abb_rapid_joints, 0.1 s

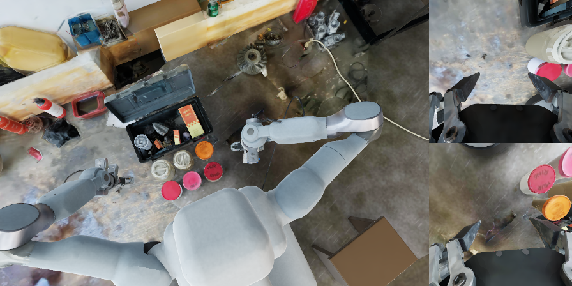R joints 18 19 -86 130 -28 0 -66, 237 -247 254, -1 0 -100, 43 91 0, 101. L joints -61 -45 147 -109 -128 24 -11, 337 350 236, 0 0 -100, -26 -96 0, 100. Camera 101 -19 1476, 18 -9 -98, -42 -91 0
T_ROB_R: MoveAbsJ [17.7,18.6,-86.5,130.2,-27.7,-0.2,-66.2], vmax, fine, tool0;
T_ROB_R: g_MoveTo 101.2;
T_ROB_L: MoveAbsJ [-60.9,-44.7,146.7,-109.1,-127.7,24.0,-10.9], vmax, fine, tool0;
T_ROB_L: g_MoveTo 100.3;

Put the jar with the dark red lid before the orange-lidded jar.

T_ROB_R: MoveAbsJ [18.4,16.4,-86.4,130.2,-27.9,1.9,-66.2], vmax, fine, tool0;
T_ROB_R: g_MoveTo 101.4;
T_ROB_L: g_MoveTo 101.3;
